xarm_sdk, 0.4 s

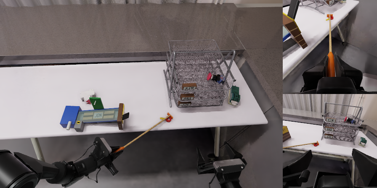R 185 -282 159, 97 7 -22, 10 -99 13, 100. L 222 77 47, 47 -68 -56, -82 -57 0, 15. Camera 7 -2 773, 57 -4 -82, -4 -100 1
right.set_servo_cartesian([184.7, -282.0, 159.2, 149.0, -75.2, 36.0])
right.set_gripper_position(850)
left.set_servo_cartesian([222.4, 77.2, 46.8, 180.0, -56.0, -55.2])
left.set_gripper_position(131)

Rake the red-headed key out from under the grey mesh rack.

right.set_servo_cartesian([184.7, -282.0, 159.2, 148.8, -75.2, 36.2])
left.set_servo_cartesian([219.4, 82.5, 33.7, 179.5, -53.1, -54.2])
left.set_gripper_position(0)
